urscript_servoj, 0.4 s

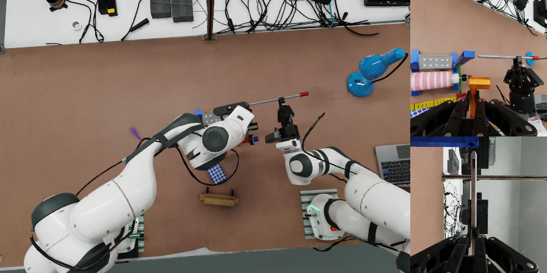R joints -12 -9 55 -158 -140 115 80, 498 -271 289, 99 11 2, -2 0 100, 10. L joints -42 13 -16 -107 4 147 -65, 391 -98 321, 25 -40 -88, 2 -91 42, 14. Camera 237 72 1203, 14 -1 -99, -7 -100 0
servoj([-0.2148, -0.1621, 0.9664, -2.7563, -2.4411, 2.0013, 1.4001]) # right
rq_move(227) # right
servoj([-0.7375, 0.2306, -0.2727, -1.8638, 0.0640, 2.5610, -1.1371]) # left
rq_move(215) # left

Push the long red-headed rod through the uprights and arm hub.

servoj([-0.2064, -0.1611, 0.9511, -2.7597, -2.4536, 2.0140, 1.4132]) # right
rq_move(255) # right
rq_move(255) # left
